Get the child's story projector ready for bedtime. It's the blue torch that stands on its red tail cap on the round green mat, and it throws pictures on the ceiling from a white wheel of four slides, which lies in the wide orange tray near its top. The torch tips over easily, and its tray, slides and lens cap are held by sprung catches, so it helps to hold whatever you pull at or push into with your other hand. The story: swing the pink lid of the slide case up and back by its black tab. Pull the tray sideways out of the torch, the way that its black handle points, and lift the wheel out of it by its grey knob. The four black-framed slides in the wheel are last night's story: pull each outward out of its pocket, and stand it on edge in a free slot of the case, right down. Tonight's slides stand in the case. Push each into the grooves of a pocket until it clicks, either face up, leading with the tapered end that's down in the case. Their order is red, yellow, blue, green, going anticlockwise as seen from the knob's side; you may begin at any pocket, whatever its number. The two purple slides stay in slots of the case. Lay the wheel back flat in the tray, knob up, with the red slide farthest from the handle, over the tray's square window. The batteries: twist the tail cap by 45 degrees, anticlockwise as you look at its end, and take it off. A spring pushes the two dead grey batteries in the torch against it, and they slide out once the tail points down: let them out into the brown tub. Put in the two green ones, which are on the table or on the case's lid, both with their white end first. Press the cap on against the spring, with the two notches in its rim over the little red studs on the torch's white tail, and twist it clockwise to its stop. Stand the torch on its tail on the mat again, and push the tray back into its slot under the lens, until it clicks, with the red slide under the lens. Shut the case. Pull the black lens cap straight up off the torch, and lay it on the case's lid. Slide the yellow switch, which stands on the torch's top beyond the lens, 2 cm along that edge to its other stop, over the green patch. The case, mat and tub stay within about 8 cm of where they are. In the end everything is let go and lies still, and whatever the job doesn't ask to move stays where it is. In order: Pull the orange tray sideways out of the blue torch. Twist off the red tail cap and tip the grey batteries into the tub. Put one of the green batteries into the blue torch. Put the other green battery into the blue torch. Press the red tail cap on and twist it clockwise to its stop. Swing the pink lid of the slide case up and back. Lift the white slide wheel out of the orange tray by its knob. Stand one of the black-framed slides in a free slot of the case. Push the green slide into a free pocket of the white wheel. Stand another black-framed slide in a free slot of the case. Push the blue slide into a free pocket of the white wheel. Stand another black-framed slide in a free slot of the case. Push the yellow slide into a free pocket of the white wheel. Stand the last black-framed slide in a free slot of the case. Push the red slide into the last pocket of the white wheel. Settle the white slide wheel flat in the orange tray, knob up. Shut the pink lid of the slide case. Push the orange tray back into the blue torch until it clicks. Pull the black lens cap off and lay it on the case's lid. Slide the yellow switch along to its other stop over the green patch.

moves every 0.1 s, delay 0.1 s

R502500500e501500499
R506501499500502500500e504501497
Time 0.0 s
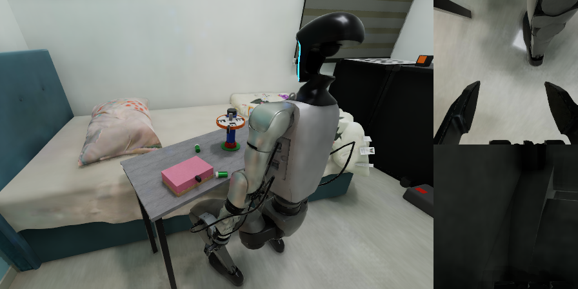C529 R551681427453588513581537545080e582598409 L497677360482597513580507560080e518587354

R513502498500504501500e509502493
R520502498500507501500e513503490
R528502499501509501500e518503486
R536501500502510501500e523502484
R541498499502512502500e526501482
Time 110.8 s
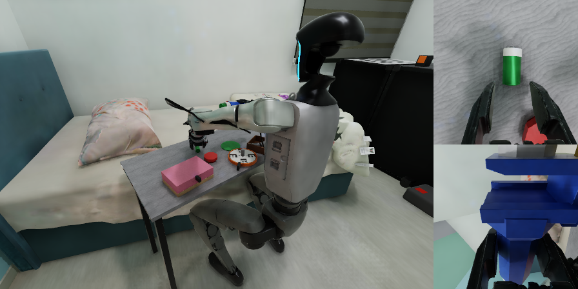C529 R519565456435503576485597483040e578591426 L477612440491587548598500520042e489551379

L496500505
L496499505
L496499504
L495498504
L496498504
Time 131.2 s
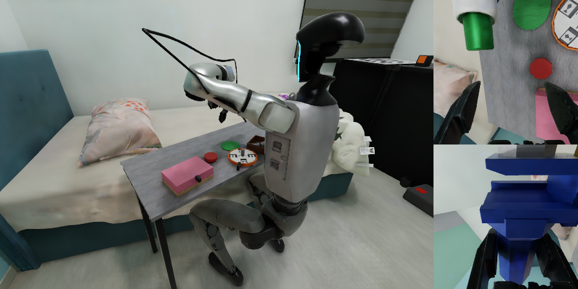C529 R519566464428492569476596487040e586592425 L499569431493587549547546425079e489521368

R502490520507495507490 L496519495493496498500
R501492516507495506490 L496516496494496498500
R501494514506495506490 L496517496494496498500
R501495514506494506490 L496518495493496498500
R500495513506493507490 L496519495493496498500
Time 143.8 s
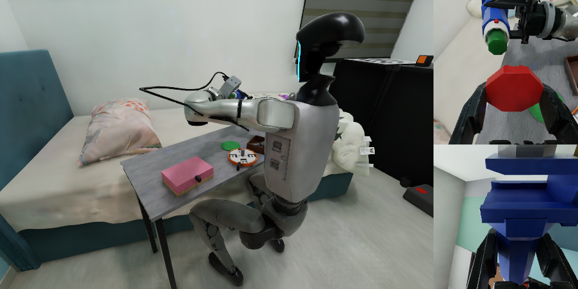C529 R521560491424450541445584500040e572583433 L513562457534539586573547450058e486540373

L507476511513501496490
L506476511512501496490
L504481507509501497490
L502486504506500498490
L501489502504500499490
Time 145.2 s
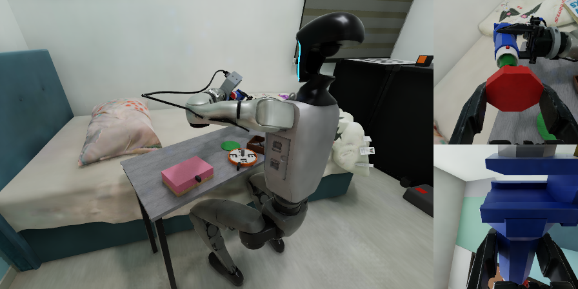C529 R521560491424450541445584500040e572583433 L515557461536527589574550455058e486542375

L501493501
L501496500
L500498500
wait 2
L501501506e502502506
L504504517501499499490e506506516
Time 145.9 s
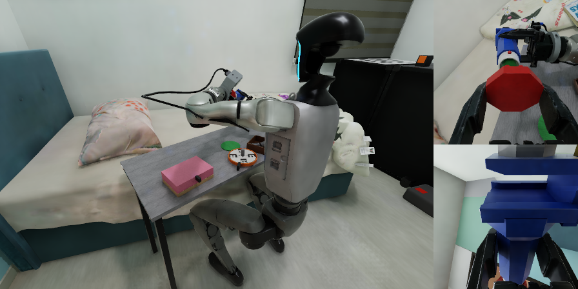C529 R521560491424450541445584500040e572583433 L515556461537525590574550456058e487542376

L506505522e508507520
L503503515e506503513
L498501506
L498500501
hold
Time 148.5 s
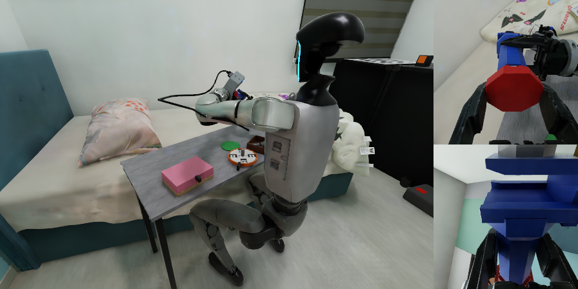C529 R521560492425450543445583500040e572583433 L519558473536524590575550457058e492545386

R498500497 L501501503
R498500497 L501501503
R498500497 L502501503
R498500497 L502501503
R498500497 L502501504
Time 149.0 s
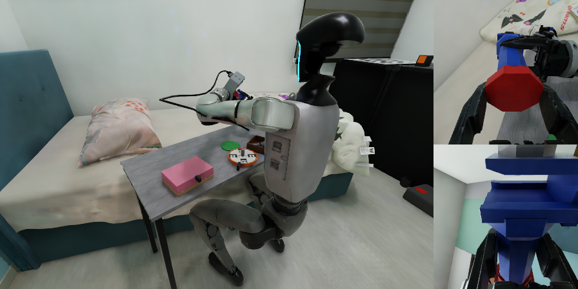C529 R521560492425450543445583500040e572583433 L519559474536524590575550457058e493545387

R498500497 L501501503
R498500497 L501500502
R498500497
R498500497
R498500497
R498500497
R498500497
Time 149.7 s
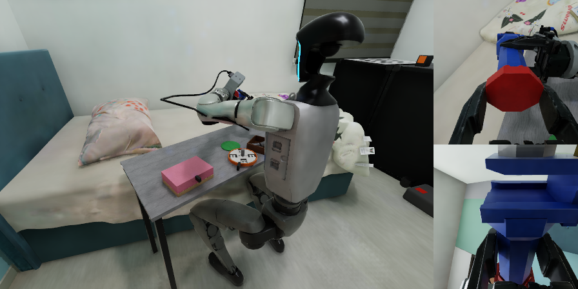C529 R522560492425450543445583501040e572583433 L520559474536524590575550456058e493545388

R497500497
R497500497
R497500497
R498500497
R498500497
R497500497
R497500496
R497500496 L500500501503501507490
R497500496 L499500501505503514490
R497500496 L499500500507504519490
R496500495 L499501500508504519490
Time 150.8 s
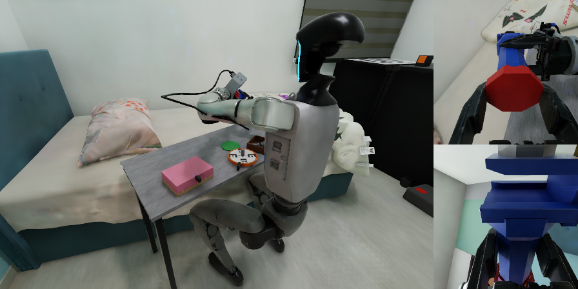C529 R522561492425450544445583501040e572583433 L520559475536525590567561457058e493544388

R496499495 L499500500508504519490
R496499495 L499500500508504520490
R496499495 L498500499508504520490
R496499495 L498501499508504520490
R496500495 L498501500508504520490
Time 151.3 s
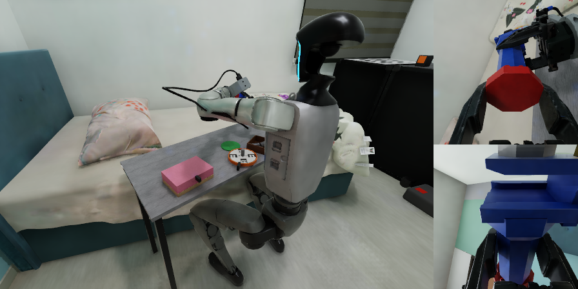C529 R522560492425450543445583501040e572583433 L520559475535524591543582462058e493542388

R496500495 L498500500508504520490
R496501495 L497501500507504520490
R495501496 L497501500507504520490
R495501496 L496501501508503520490
R496501496 L496501500508503520490
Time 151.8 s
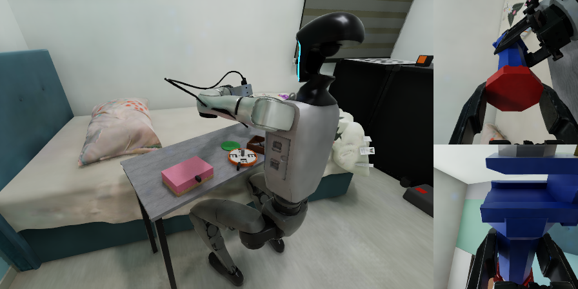C529 R522560492425450543444583501040e572583433 L520559475535523591514595470058e494540389

R496500496 L496501500505502513490
R495501495 L497502500502501508490
R494503496 L496503500500500504490
R494503496 L496503500
R494503496499498498490 L496503500
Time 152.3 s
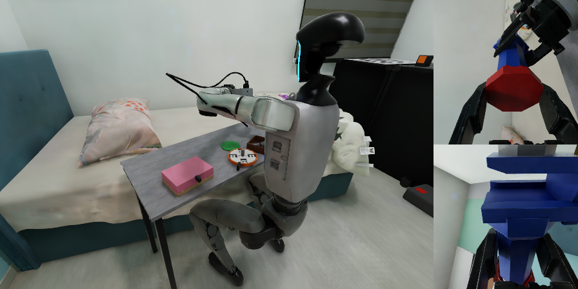C529 R523559492426448543443582502041e572583433 L520558475536521591504597476058e494539389

R494503496 L496503500
R494503496 L496503500
R494504496500497498490 L496503500
R494503496500497498490 L496503500
R494504496500497498490 L496503500
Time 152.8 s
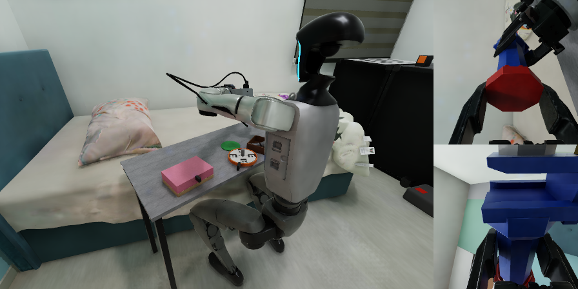C529 R522560492426448543443582502041e572583433 L520558475536522591503597476058e494539389

R494503496500498498490 L496502500
R494503496500498498490 L496502500
R494502496500498497490 L496502500
R494503496500498497490 L495502499499498500490
R494503496500498498490 L495502498
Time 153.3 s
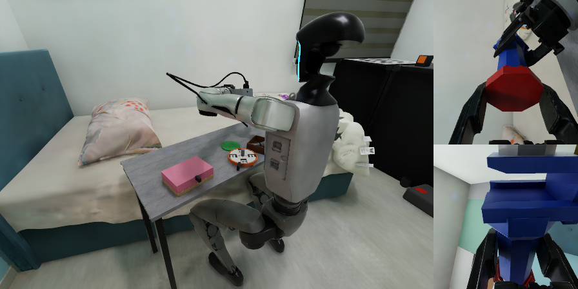C529 R522559492427448543443582502041e572583433 L520558475536521591503597476058e494539389

R494503496500498498490 L495502497
R495503496499498498490 L495502496498498499490
R495504497499498497490 L494502496498498499490
R496504498499498497490 L495502496498499498490
R497504499 L496502498
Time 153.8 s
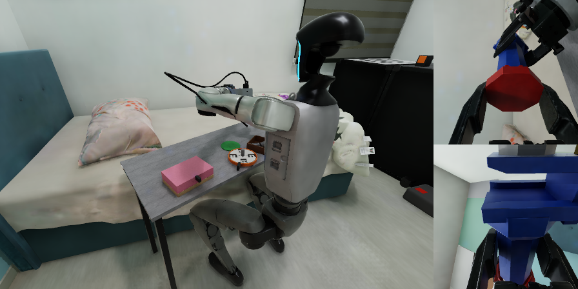C529 R522559491426448542443582501041e571583433 L520558474535522591503597475058e493539388

R497504500 L496502497
R498504500 L495501497
R498504500 L495501496498498498490
R498503501 L495501497498498498490
R499504502 L495501497498498498490
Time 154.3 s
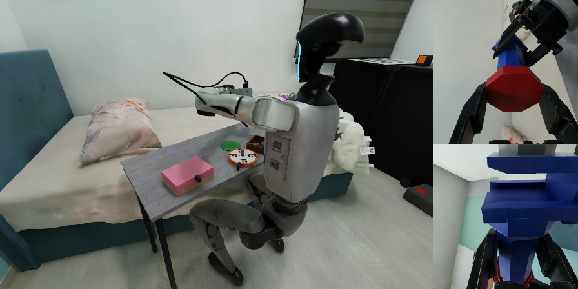C529 R521559490425448540443582500041e571583433 L520558473535523591504597475058e492538387

R499504503 L495501497499499498490
R499504503 L494500496499499498490
R500504503 L495500497
R501503504 L495500497
R501503505499503498490 L495500498
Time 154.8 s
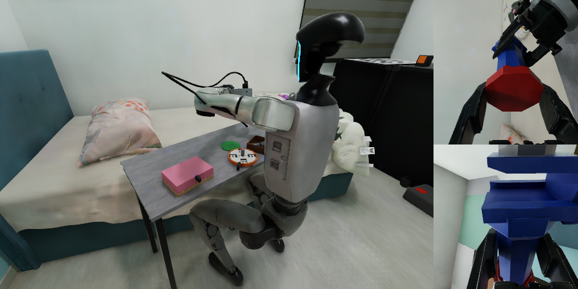C529 R520559490424448539443582500041e571583433 L519558472536523591504597474058e492538386

R501504505499503498490 L496500498
R502504505499503498490 L496500499
R502504505499502498490 L496501499
R502504505499502498490 L496501499
R502505505499502498490 L496501499
R502504505499503498490 L496501499
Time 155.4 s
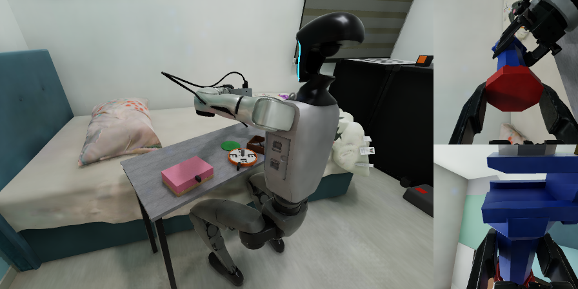C529 R520559489424448539443582500041e571583433 L519558472536523591504597474058e492538386

R502504505499503498490 L496500499
R502504505499503498490 L496500499
R502505505499502498490 L496501499
R502505505499502498490 L496501499
R502505505499502498490 L496501499
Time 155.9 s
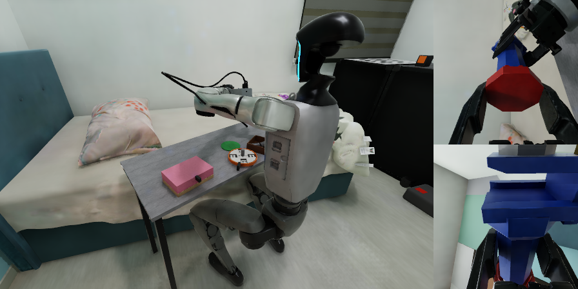C529 R520559489424448539443582500041e571583433 L519558472536523591504596474058e492538386

R502504505499502498490 L496500499
R502504505499503498490 L496500499
R502504505499503498490 L496500499
R502504505499503498490 L496500499499498498523
R502504505498502498490 L496500499499498498523
R502504505498502499490 L497500499499498498519
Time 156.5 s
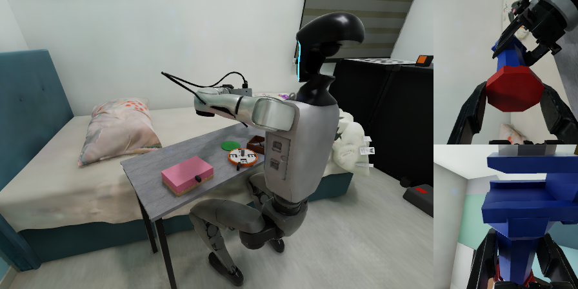C529 R520560489423449539445583500041e571583433 L517558472533523592505597474077e492538386

R503502506 L499501499
R503501505
R503501505
R504499505500503500490
R504499505 L497500493
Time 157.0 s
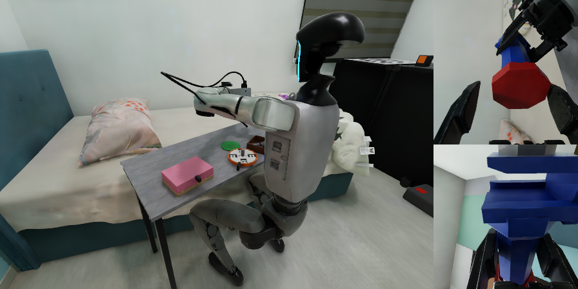C529 R520561489423450539445583499041e571583433 L517558472533523592505596474079e491538385

R504499505 L495499488
R503500505 L495498484
R503501505 L497498484
R503500504 L497499487
R501501503501502498490 L497500487
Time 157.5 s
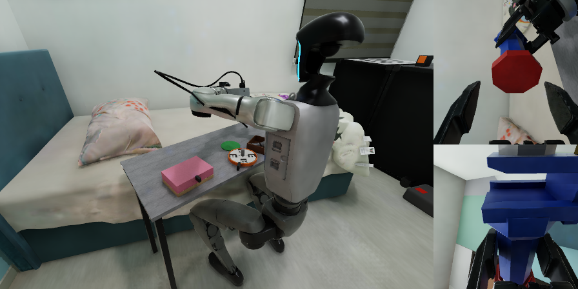C529 R520560490423450540445583500041e571583433 L514557467532523592506596474079e489537380

R501502502502503496490 L495502486500500498500
R500504502503503494490 L494502485
R500503501504503494490 L495502485500500497500
R499504501504502493490 L496502484
R500504501504503493490 L495502484
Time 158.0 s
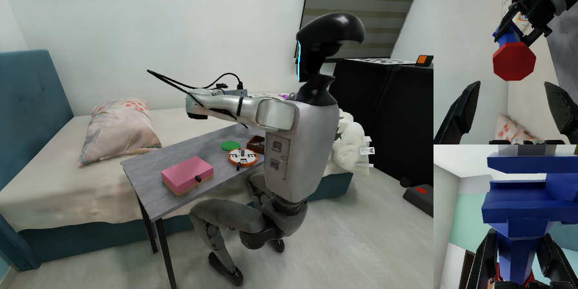C529 R519561489421453539451587504041e572583432 L511558461532523592508596474079e487536374

R501503503503503495490 L498502488499501498500
R500503503503503495490 L498502488499500498460
R500503502503503495490 L496503487499500497460
R501502502504503495490 L493504485500499497460
R502501502504503495490 L494504485500500497460
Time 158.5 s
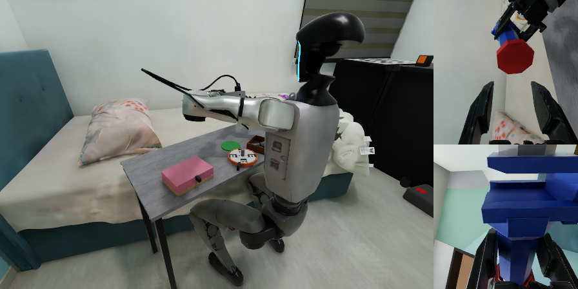C529 R518562489418457538458590509041e572584432 L508558455531522592510596473034e485536369

R500503502504503494490 L495504484500500498467
R500503502504503494490 L495504484500500498485
R501503503504503494490 L496505484499500498500
R502503503504504495490 L495505484499500498500
R502503503504504495490 L495505484499500498500
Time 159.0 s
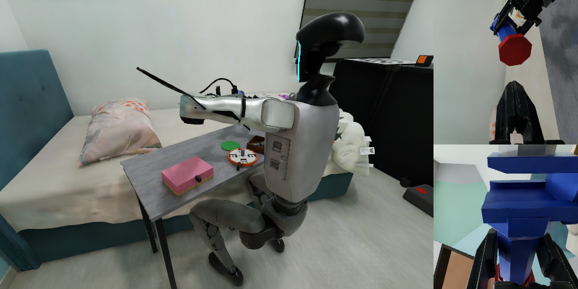C529 R517564488415462536465593515041e573584432 L505559449530521593513596474000e485535362

R501502503504504495490 L494506484499500497500
R500502502504503495490 L495507484
R501502502504504495490 L494507483499500497500
R502503503504504494490 L495508483
R502502503504504495490 L495508483498500498500
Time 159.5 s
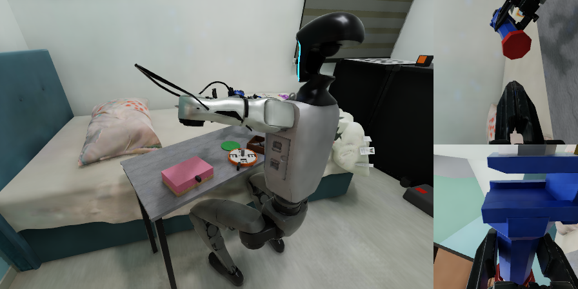C529 R516565487412467535473594521041e573585432 L502560442530520593517595474000e485534357

R501502503504503495490 L495508483498500498500
R502502503504504495490 L494508483
R502502503504504495490 L494508483499499498500
R502501503505504495490 L494508483498499497500
R501502503505504495490 L494508483498499497500
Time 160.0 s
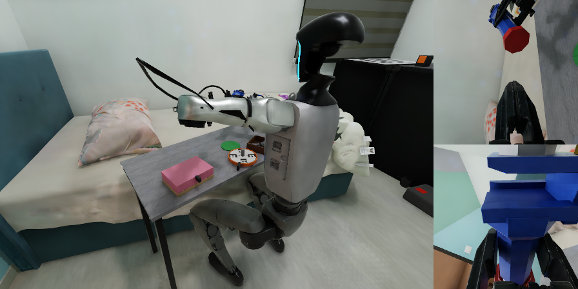C529 R515566486410472535481595527041e574585431 L499561436528520594519595475000e486533352

R501502503505504495490 L494508483498500497500
R503502504504504496490 L494509483498500497500
R501504502508505491490 L496508488
R500507501512506487490 L497507493
R498508499515507484490 L498506496
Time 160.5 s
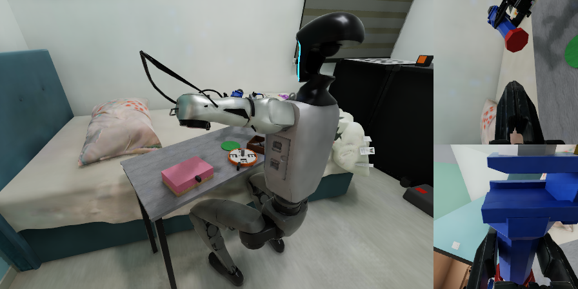C529 R514569484408480534493593536041e575586431 L498562431530519593522594474000e487532348

R498508498516507484490 L498506497
R499507498517508484490 L497506497
R499507497518507485490 L497506497
R499506497518507485490 L498506497
R499506497519508486490 L498506497
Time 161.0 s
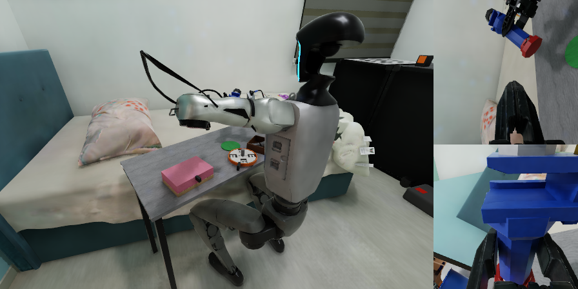C529 R511574480406496535518581556041e577588429 L498562431530519593521594474000e487532348

R500505496519508487490 L498506497
R501505496520508487490e511506495 L498506497
R502500499514506492490e509503498 L498506497
R502500499514506494490 L498506497
R502500498515506494490 L499505497
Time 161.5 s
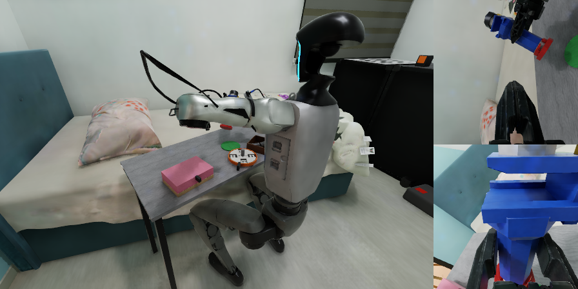C529 R509578475408506538533561571041e580591427 L498563431530519593522594473000e487532348

R503501500514507494490 L499504498
R503499498514507494490 L500502499
R504500497515507495490
R504500496515506495490
R504499496515506496490
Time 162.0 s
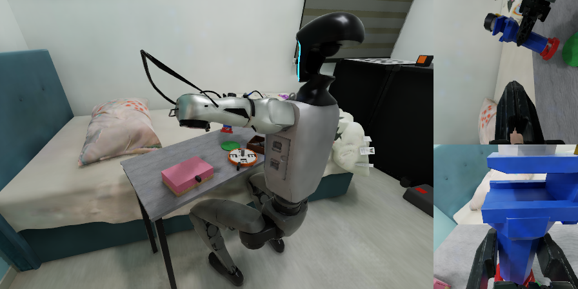C529 R509583470410511542542542580041e582593424 L497563430530520593522594473000e487532348

R505498496516506496490
R505499495516506496490
R505496499512506499490
R506495498512506500490
R507495497513506500490
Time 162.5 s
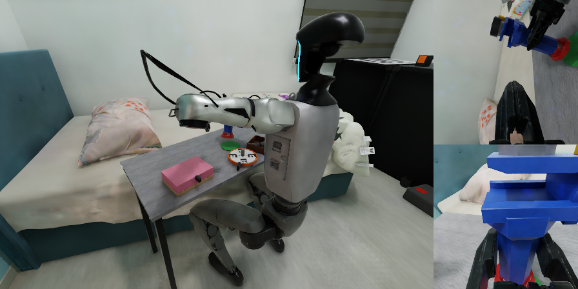C529 R509585466412511546547526585041e585594421 L497563430530520593522594473000e487532348

R506497493514505499490
R506496495514505499490
R507496495513505500490
R507496496512505501490
R507495496511504501490
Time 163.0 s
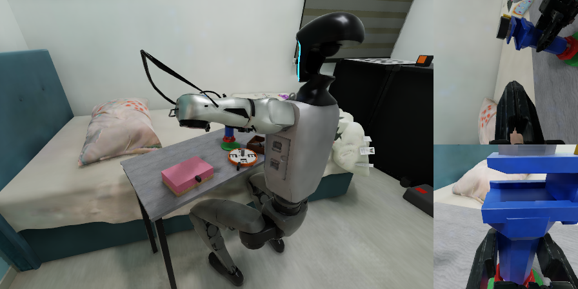C529 R509589460413509548549510587041e588596417 L497563430529520593522594473000e487532348

R507494497510504502490
R507494497509504502490
R506493500508504503490
R506494502507504503490
R506496504506504503490
